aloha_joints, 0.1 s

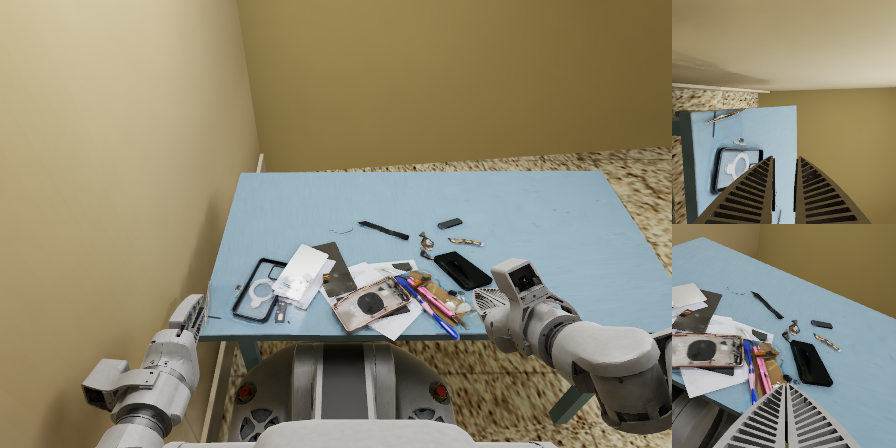R joints -143 -66 59 -163 104 -53 -49, 388 -236 164, 75 10 -66, 34 -91 25, 0. L joints 155 -8 -9 -164 -95 10 22, 369 257 161, 94 1 -34, 34 -3 94, 20. Camera -58 16 795, 70 0 -71, 0 -100 0
[2.706, -0.134, -0.160, -2.857, -1.663, 0.176, 0.392, 0.17, -2.501, -1.154, 1.022, -2.853, 1.807, -0.917, -0.851, 0.00]

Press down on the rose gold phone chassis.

[2.706, -0.134, -0.160, -2.857, -1.663, 0.176, 0.392, 0.17, -2.425, -1.175, 0.846, -2.748, 1.686, -0.793, -0.703, 0.00]
